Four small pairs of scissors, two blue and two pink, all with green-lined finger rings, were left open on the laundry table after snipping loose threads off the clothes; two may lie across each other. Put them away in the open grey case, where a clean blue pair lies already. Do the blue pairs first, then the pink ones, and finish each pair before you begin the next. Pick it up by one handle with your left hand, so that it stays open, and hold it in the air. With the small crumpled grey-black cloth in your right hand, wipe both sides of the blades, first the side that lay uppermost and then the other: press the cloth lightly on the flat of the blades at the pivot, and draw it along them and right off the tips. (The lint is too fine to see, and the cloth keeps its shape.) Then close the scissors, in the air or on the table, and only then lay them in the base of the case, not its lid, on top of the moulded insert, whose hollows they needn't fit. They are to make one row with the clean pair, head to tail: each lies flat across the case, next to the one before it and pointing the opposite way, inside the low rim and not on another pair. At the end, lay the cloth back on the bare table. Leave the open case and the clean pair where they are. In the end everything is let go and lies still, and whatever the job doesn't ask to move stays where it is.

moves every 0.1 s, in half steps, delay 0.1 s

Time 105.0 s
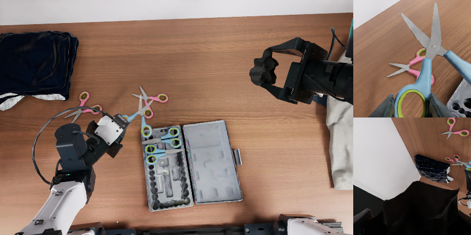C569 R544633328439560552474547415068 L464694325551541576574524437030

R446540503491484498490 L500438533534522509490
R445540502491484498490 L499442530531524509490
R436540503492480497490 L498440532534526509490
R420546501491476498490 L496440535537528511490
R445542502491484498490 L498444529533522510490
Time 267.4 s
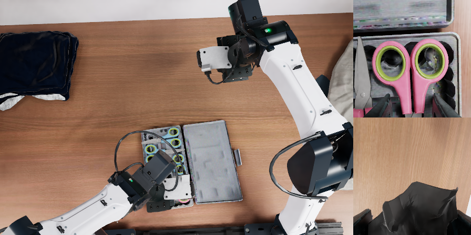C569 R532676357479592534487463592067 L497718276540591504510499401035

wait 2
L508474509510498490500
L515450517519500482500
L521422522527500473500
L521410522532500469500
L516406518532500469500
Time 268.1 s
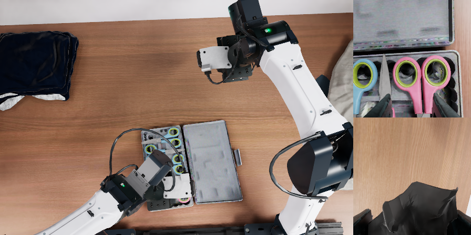C569 R532676357479592534487463592067 L500709279550585514511510401035

L513408513532500469500
L490424515509498489507
L470438519487498510507
L453458534479498517529
L447470542483502512525
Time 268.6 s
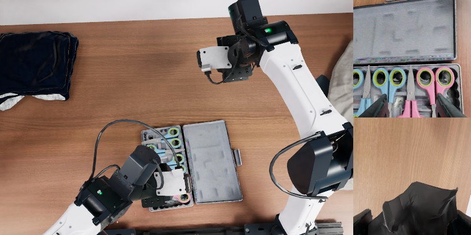C569 R532676357479592534487463592067 L497691284555581520516514402055

L445486538484506510511
L468492521491510505500
L476492517493512502525
L473494515493510502525
L471496520493506502511
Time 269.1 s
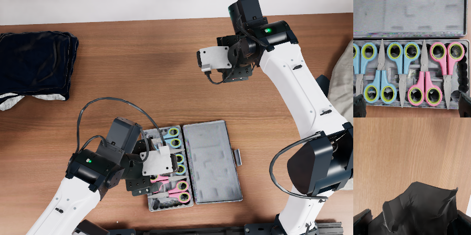C569 R532676357479592534487463592067 L487689290548587512516505401090

L476496517493506502500
L480498512493506502500
L483498509494506501500
L485500506496506499500
L487500507496504499500
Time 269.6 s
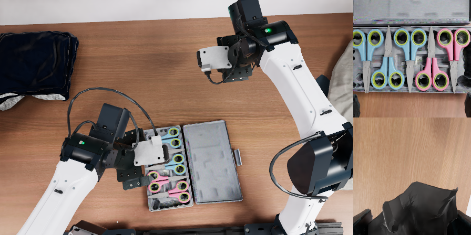C569 R532676357479592534487463592067 L482689293545589508515502401090

L487500507494504501500
L487498507494502501500
L492500504
L496500502
L497502498
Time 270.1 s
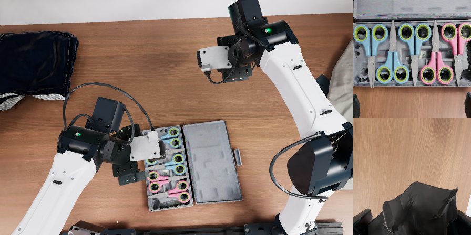C569 R532676357479592534487463592067 L480688295544589507514501401090

hold
L498502496
L500502497
hold
hold
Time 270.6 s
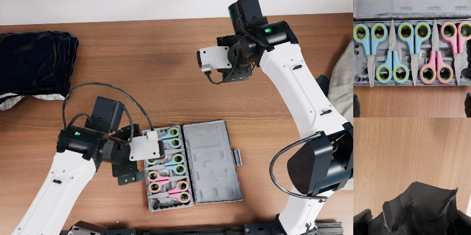C569 R532676357479592534487463592067 L480688295544589506514500401090

hold
hold
hold
R522520495495502496490
R541542489489502494490
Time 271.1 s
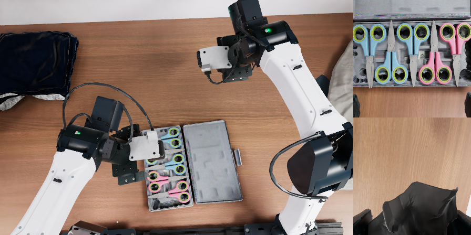C569 R532676357479592533487464592067 L480688295545589506514500401090

R560558486486502492490
R571558490487502490490
R574558490487502490490
R571558490487502490490
R569564490486502489490
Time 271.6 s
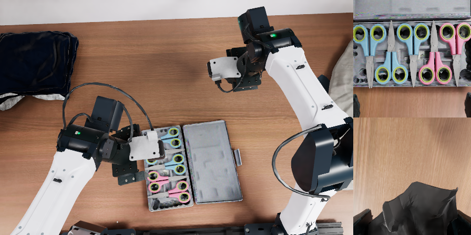C569 R543688353484596523486475596067 L480688295545589506514500401090

R570570492487502487490
R566570491486502486490
R556578493482502484490
R547584502482502484490
R536568503486502486490
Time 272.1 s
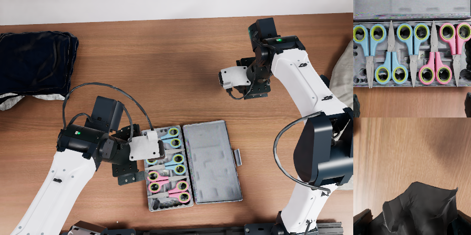C569 R551702351490599513485485598067 L480688295545589506514500401090

R530568504484502485490
R525562510487504484490
R522558515488504486490
R519544512491504488490
R517528511496502492490
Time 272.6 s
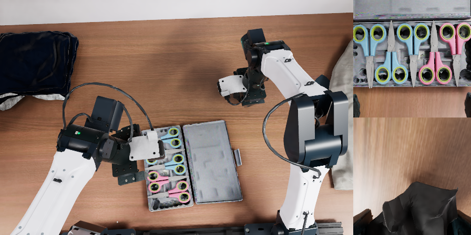C569 R554716350497600501484499599067 L480688295545589506514500401090

R515520510497502495490
R514520508497502495490
R513518510497504495490
R514514511498504496490
R513508513
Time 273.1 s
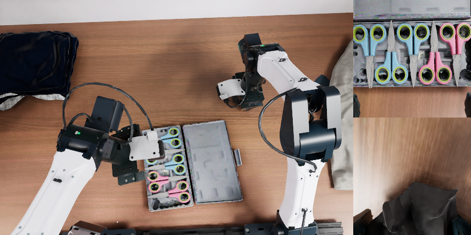C569 R554721349498600496484504599067 L480688295545589506514500401090

R513506510501502496490
R513508510499502494490
R514510508
R514510508
R513504510
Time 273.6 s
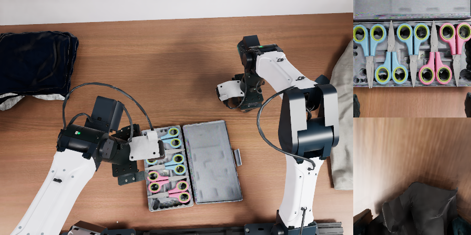C569 R555723349499600494484505599067 L480688295545589506514500401090

R513502510
R512502507
R512502507
R512502507
R512502507
R511502509
R507500508
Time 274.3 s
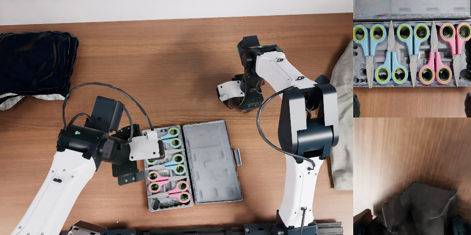C569 R555723349500600495484505599067 L480688295545589506514500401090

R505500507
R503500502
hold
hold
R503500500499502502518
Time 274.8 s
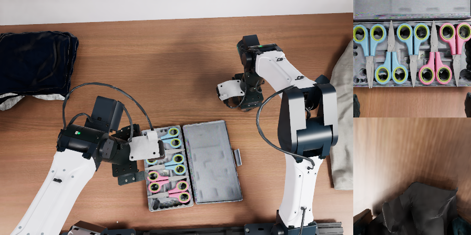C569 R555723350500600495484505599067 L480688295545589506514500401090

R502500501499502502518
R502500501499502502515
hold
hold
hold
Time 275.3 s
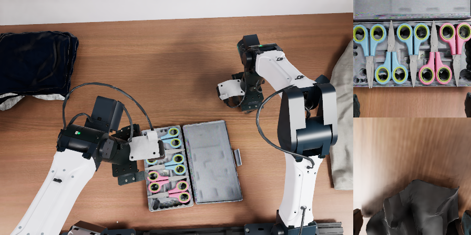C569 R556724350501600495485505599084 L480688295545589506514500401090

R498478506506500502500
R496458512510500503500
R494428518519500505500
R493400525528500504500
R493372522516500518500
R493362515501500531500
